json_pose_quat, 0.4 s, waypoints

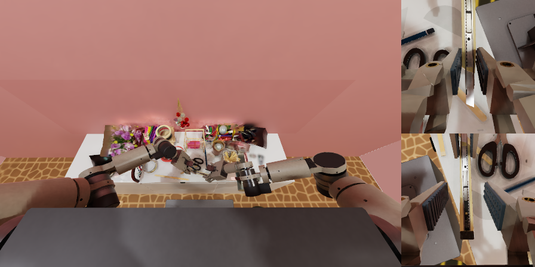R 353 -38 93, 15 45 -88, 95 -32 0, 40. L 375 32 65, -15 -48 -86, -95 30 0, 15. Base. Head 0 58. Camera 129 -2 878, 53 0 -85, 0 -100 0
{"right": {"position": [0.353, -0.038, 0.093], "rotation": [0.141, -0.788, -0.566, -0.197], "gripper": 0.040}, "left": {"position": [0.375, 0.032, 0.065], "rotation": [0.210, 0.570, -0.779, 0.153], "gripper": 0.015}, "base": [0.000, 0.000, 0.000], "head": [0.001, 1.010]}

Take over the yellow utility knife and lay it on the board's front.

{"right": {"position": [0.349, -0.082, 0.140], "rotation": [0.123, -0.856, -0.435, -0.251]}, "left": {"position": [0.379, 0.061, 0.066], "rotation": [0.209, 0.574, -0.777, 0.154], "gripper": 0.000}, "base": [0.000, 0.000, -0.001], "head": [0.000, 1.008]}
